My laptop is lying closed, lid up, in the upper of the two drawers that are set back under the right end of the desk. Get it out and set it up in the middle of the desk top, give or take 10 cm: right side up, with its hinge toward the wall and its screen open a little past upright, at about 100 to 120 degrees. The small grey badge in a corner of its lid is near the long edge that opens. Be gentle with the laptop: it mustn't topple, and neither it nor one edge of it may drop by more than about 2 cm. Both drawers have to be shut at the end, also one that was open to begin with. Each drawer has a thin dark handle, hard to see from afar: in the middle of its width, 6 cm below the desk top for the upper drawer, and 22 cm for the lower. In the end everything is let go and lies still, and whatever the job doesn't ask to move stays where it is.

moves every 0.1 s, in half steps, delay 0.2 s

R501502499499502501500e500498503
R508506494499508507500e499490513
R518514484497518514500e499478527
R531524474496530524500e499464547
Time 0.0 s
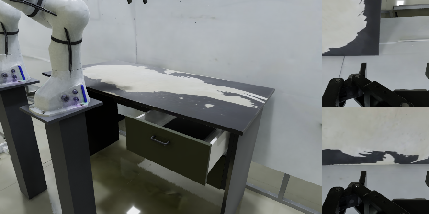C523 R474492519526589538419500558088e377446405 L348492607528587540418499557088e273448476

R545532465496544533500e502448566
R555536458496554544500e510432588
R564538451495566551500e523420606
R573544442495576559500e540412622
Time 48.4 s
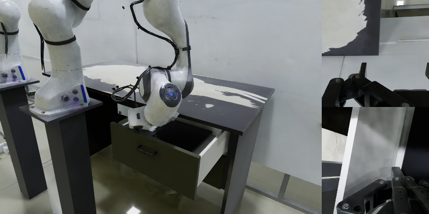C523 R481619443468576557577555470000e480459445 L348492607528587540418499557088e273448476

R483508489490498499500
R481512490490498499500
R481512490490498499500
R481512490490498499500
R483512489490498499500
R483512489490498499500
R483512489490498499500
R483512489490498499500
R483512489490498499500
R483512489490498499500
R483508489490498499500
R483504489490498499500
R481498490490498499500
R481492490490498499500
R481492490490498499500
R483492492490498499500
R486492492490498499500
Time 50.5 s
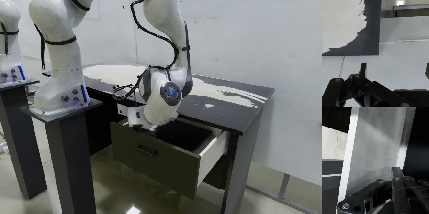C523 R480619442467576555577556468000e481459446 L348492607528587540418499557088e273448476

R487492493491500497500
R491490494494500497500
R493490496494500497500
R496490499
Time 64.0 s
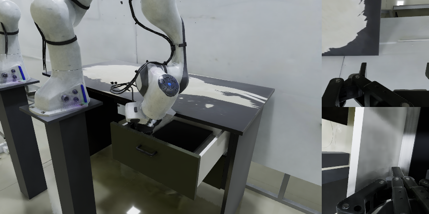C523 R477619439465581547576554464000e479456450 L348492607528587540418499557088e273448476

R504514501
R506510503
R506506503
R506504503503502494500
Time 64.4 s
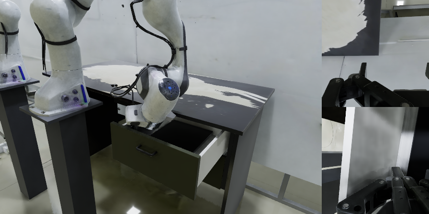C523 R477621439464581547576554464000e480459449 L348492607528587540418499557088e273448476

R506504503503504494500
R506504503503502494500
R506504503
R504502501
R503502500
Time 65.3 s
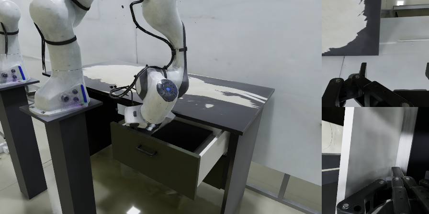C523 R477622439466581549576554464000e481459448 L348492607528587540418499557088e273448476

R511502491
R517502488
R520502486
R524502481
R529502478
R532502476
R535504473
R536504471
R536506468496500499500
R535506467494500497500
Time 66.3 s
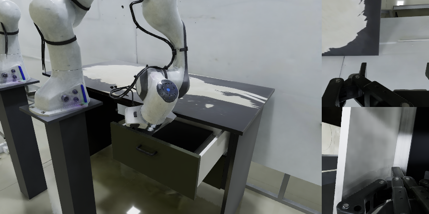C523 R479621439467580550576553464000e481459447 L348492607528587540418499557088e273448476

R533506466493500496500
R533506466493500496500
R533506463491500494500
R535506461491500494500
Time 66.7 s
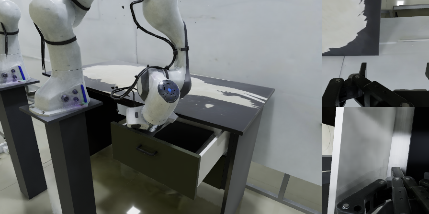C523 R480621437468581550577553463000e481459447 L348492607528587540418499557088e273448476

R532506467491500494500
R529506470493500496500
R525506474493498496500
R525506477494498497500
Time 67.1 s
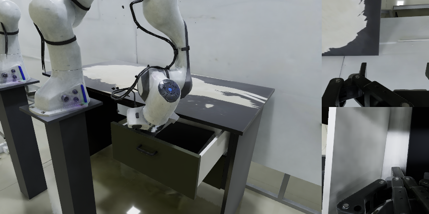C523 R482621435470582549577551462000e481459446 L348492607528587540418499557088e273448476

R525506477494498497500
R524504478494498497500
R524504478494498497500
R524504478494498497500
R524504478494498497500
R524504478494498497500
R524504478494498497500
R524504478494498497500
R527506476491500494500
R529506473490500493500
R531506468486500492500
R534504468483502489500
R534502471481502488500
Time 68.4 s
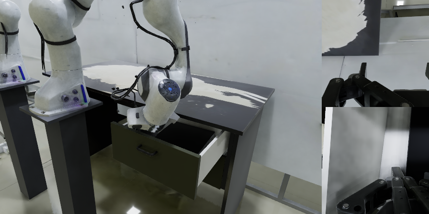C523 R482622434470583548577550461000e481459446 L348492607528587540418499557088e273448476

R531500474483502486500
R528496480481502485500
R524494484481504482500
R524490484481504482500
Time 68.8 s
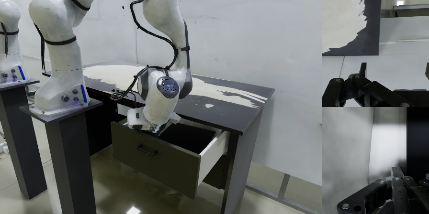C523 R485623430475587542579543456000e480459446 L348492607528587540418499557088e273448476

R525490480480504480500
R524490481483502486500
R522490483487500490500
R521488484491500492500
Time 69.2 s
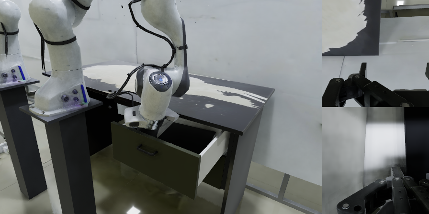C523 R486624429482591537581535452000e480457447 L348492607528587540418499557088e273448476

R521488487493500493500
R520488488494500494500
R520488488494500494500
R518488490494500494500
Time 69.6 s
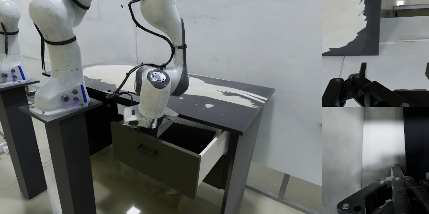C523 R486624428484592534581532451000e479457447 L348492607528587540418499557088e273448476

R518488490494500494500
R518488490494500494500
R518488490494500494500
R518488490494500494500
R518488490494500494500
R514486494497500494500
R511482497497500494500
R503478503497500494500
R496472510498500493500
R499468524501500490500
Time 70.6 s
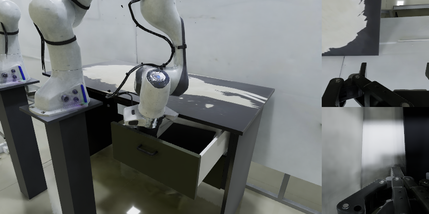C523 R486624428484593534581532451000e479457447 L348492607528587540418499557088e273448476

R502466538504502487500
R512464554510502484500
R519462563512502481500
R525464563512502481500
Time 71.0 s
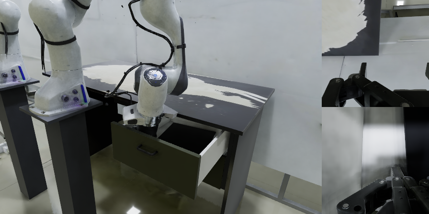C523 R487624432489593535582528450000e478456447 L348492607528587540418499557088e273448476

R528466560511502480500
R519468544508500486500
R516472538507500487500
R515474534506502489500
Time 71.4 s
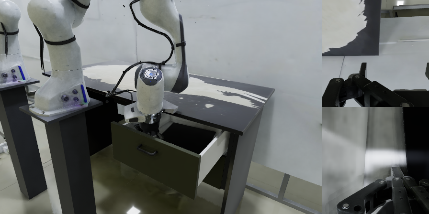C523 R492623439497592539584524451000e478455446 L348492607528587540418499557088e273448476

R517476534506502489500
R513476527506500491500
R513476521504500493500
R514478520503500491500
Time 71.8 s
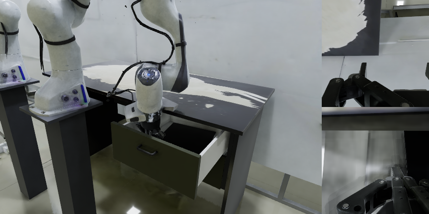C523 R494623444501591542584522451000e477455446 L348492607528587540418499557088e273448476

R517478520504502490500
R519480521504500490500
R520480520504500490500
R519482518504500493500
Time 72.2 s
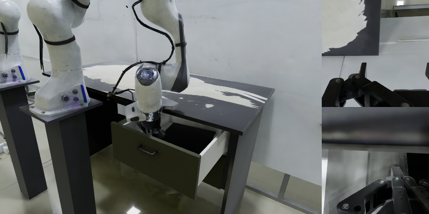C523 R495623446503590543584520450000e477455446 L348492607528587540418499557088e273448476

R517482514504500493500
R513482510
R510482507
R509482506
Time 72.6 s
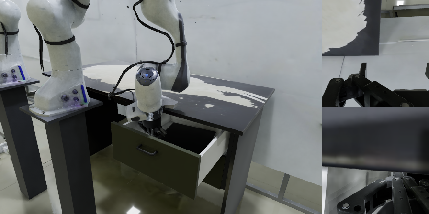C523 R496623448505590543585519450000e477455446 L348492607528587540418499557088e273448476

R507482507
R509482508
R509482508
R507482507
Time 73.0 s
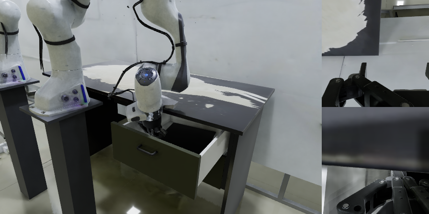C523 R496623448506590543585518451000e477455445 L348492607528587540418499557088e273448476

R503486506
R500490503
R496492501
R494496500
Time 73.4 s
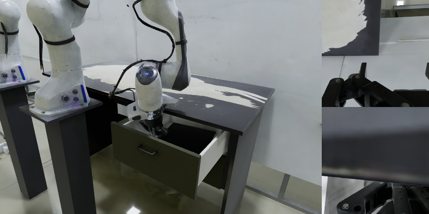C523 R498622449507589544585518451000e477454445 L348492607528587540418499557088e273448476

R492498500
R490500502
R493502502
R496502501
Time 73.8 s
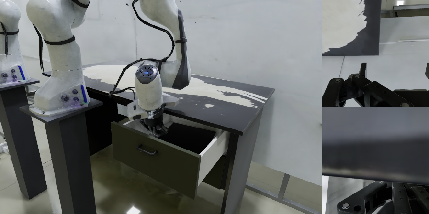C523 R498621449508589545585517451000e476453445 L348492607528587540418499557088e273448476

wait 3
R504502499497500500500
R507504496499502499500
R514504494496502496500
R521506490494504494500
R524506487494504494500
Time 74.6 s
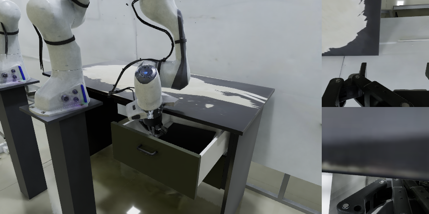C523 R498621449508589545585517450000e476453445 L348492607528587540418499557088e273448476

R527506484494504494500
R529506481491504494500
R529508478491504494500
R535508475490504493500
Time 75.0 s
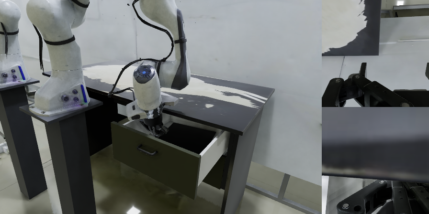C523 R499621449511589544585515449000e476453445 L348492607528587540418499557088e273448476

R539508471490504493500
R542508468489506492500
R546508467489506492500
R548508465489506492500
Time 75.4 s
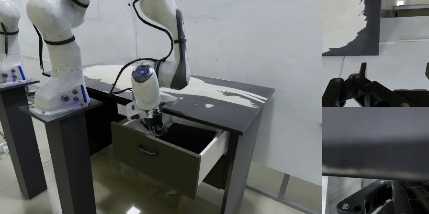C523 R499621448513589543585513448000e476453445 L348492607528587540418499557088e273448476

R549510464489506492500
R550510465489506492500
R552512464489506492500
R553512462489506492500
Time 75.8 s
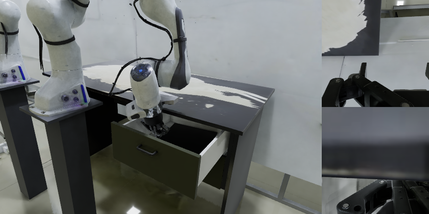C523 R501620447516590541584509447000e476452445 L348492607528587540418499557088e273448476

R555514461487506490500
R556516460487506490500
R550516463489506492500
R535520470490506493500
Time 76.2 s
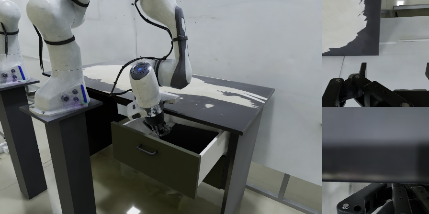C523 R505619445521590538583504445000e475452445 L348492607528587540418499557088e273448476

R525522471490506496500
R518524476491504497500
R512524479493502502500
R510524481494500503500
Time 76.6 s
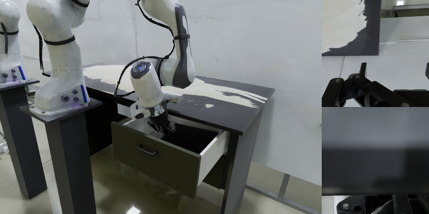C523 R510619443526590535582498442000e475452445 L348492607528587540418499557088e273448476

R508524483494500503500
R508524483494500503500
R508526483494500503500
R505524486
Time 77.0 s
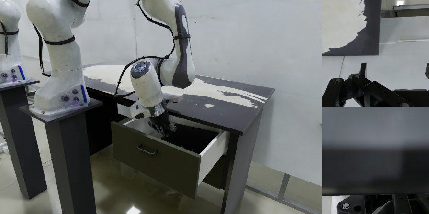C523 R510618442527590534581497442000e476452445 L348492607528587540418499557088e273448476

R503522491
R500516494
R500516494
R500516494
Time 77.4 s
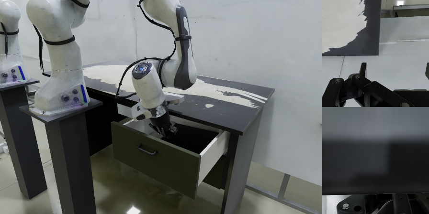C523 R511620441527591533581497442000e476453445 L348492607528587540418499557088e273448476

R500516494
R497506494
R494498492496500501500
R491482489494500503500
R486466486492502503500
R481456479487500502515
R481446479486498500515
R481448482484494496534
R479452485483492495522
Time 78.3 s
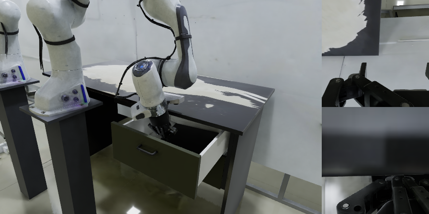C523 R510619437525593528581496442006e476452445 L348492607528587540418499557088e273448476

R477458486483490495539
R477464486483490495526
R479468485483490492540
R480470483483490492529
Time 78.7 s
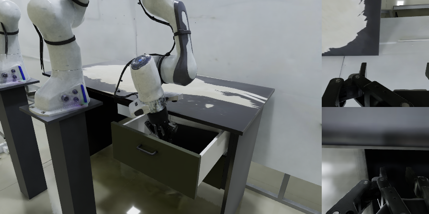C523 R509617432526595520583489445040e475451447 L348492607528587540418499557088e273448476

R474480478480490492534
R471488478480490492526
R473494482482492493514
R474502489486494495500
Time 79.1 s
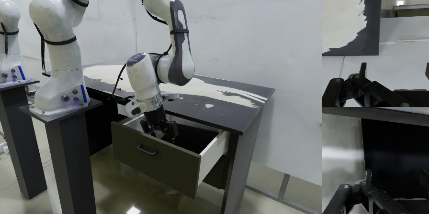C523 R507616427528595511585480451080e475450450 L348492607528587540418499557088e273448476

R479508496491494494500
R482512499494496494500
R482512499494496494500
R482510499494496494500
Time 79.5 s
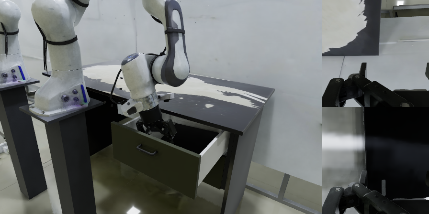C523 R504617424531595504586474455088e476451454 L348492607528587540418499557088e273448476

R482508499494496494500
R483506500496498496500
R487500504
R490496507
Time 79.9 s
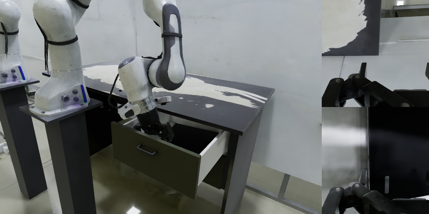C523 R503619422532595500586471458088e478454456 L348492607528587540418499557088e273448476

R493494510
R494492509
R494492509
R493492510
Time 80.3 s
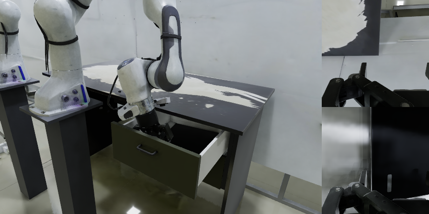C523 R502620422532595499586471458088e478455458 L348492607528587540418499557088e273448476

R494492509
R496492507
R500492503
R501492501
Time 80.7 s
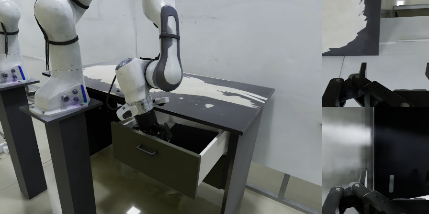C523 R501620422533595500586470458088e478455459 L348492607528587540418499557088e273448476

R503492500
R504492501
R504492501
R503492503
R501494501
hold
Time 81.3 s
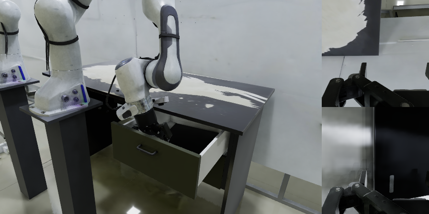C523 R501620423533594500586470458088e478455459 L348492607528587540418499557088e273448476

hold
hold
hold
hold
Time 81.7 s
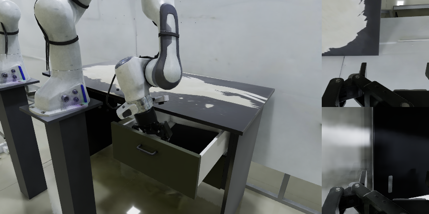C523 R502619423534594500585470458088e477454459 L348492607528587540418499557088e273448476

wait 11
R500506500
R503512500
R506520497
R508528494
R511530491
R517532488
R518530487
R520528486
R518526487
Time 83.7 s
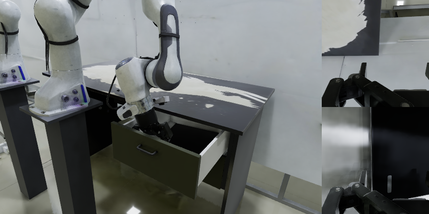C523 R502620422534594500585469458088e478454458 L348492607528587540418499557088e273448476

R518524487
R517522486
R518522484
R522522483
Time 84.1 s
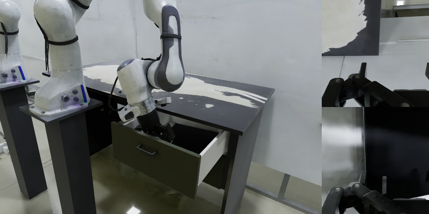C523 R504620421534594499585469458088e478455457 L348492607528587540418499557088e273448476

R527522478
R529522476
R532522476
R534524477
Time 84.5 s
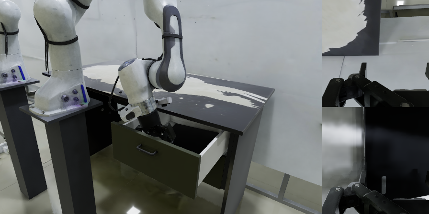C523 R505620421534594500586469459088e479455457 L348492607528587540418499557088e273448476

R534524477
R529526481
R528526483
R527526484
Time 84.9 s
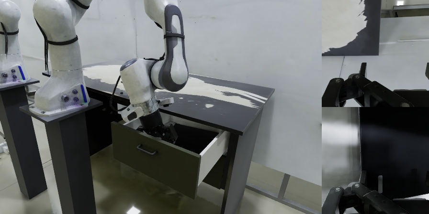C523 R506620419533594500586470459088e479455456 L348492607528587540418499557088e273448476

R520528488
R510528493
R504528496
R504528496
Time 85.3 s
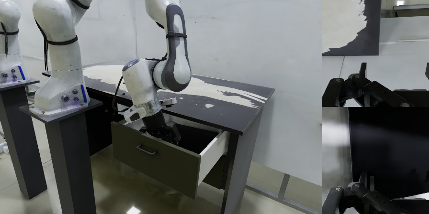C523 R509619417534594499585468458088e479456455 L348492607528587540418499557088e273448476

R504528496
R504528496
R504528496
R504528496
R504528496
R503520497
R501514499
R499502501
R496490501
R485488510
R476488516
